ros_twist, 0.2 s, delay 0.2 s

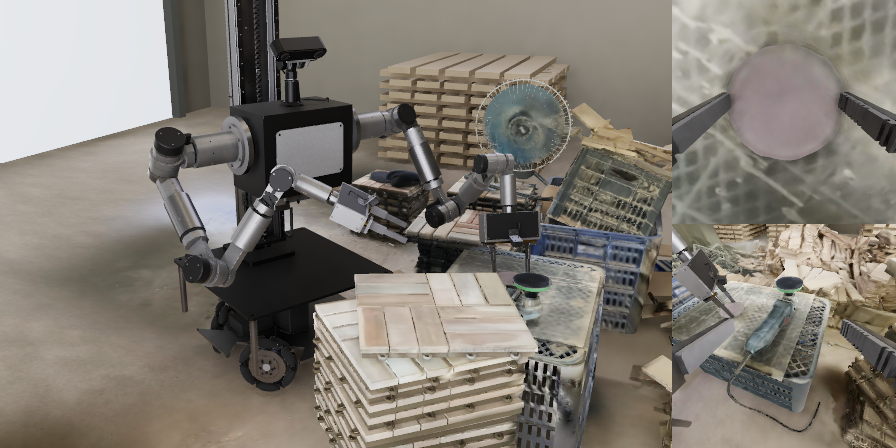R 522 21 597, 59 68 -43, 75 -66 -2, 91. L 567 393 398, 28 -14 -95, -45 -89 0, 88. Base. Camera 1622 -979 1153, -76 56 -34, 59 81 0

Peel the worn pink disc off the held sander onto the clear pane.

right_twist: {linear: {x: 0.007, y: -0.008, z: -0.001}, angular: {x: -0.02, y: -0.02, z: -0.02}}
right_gripper: {position: 0.092}
left_twist: {linear: {x: 0.000, y: 0.000, z: 0.000}, angular: {x: 0.00, y: 0.00, z: 0.00}}
left_gripper: {position: 0.076}
cmd_vel: {linear: {x: 0.000, y: 0.000}, angular: {z: 0.00}}
